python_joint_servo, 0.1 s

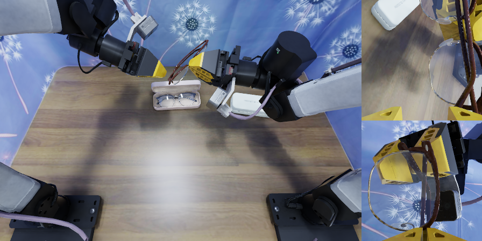R joints 26 97 33 69 -54 -105, 289 -22 212, 18 98 5, -32 1 95, 2. L joints -18 100 72 -45 64 16, 291 58 188, -15 -89 -43, -64 -25 73, 29. Camera -14 12 498, 48 -1 -87, -1 -100 0
right.servo_j([0.447, 1.699, 0.573, 1.198, -0.935, -1.837])
right.gripper.move(0.002)
left.servo_j([-0.317, 1.739, 1.254, -0.777, 1.109, 0.286])
left.gripper.move(0.029)

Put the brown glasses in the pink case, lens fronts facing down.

right.servo_j([0.462, 1.738, 0.597, 1.202, -0.969, -1.881])
right.gripper.move(0.000)
left.servo_j([-0.290, 1.757, 1.301, -0.813, 1.223, 0.245])
